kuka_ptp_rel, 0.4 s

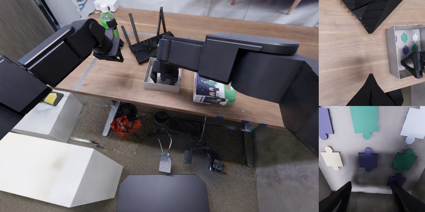R joints -64 0 88 -50 -100 -57 62, 624 3 18, -10 8 -99, -18 -98 -6, 65. L joints 49 -32 -51 79 68 17 -69, 667 174 117, 30 -34 -89, -29 -92 26, 0. Torso joints 16. Base. Camera 219 24 516, 50 0 -87, -1 -100 0

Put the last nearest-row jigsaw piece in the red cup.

R: PTP_REL {A1 0.03, A2 -0.26, A3 0.17, A4 0.44, A5 0.07, A6 -0.17, A7 0.29}
R: GRIP(0.0)
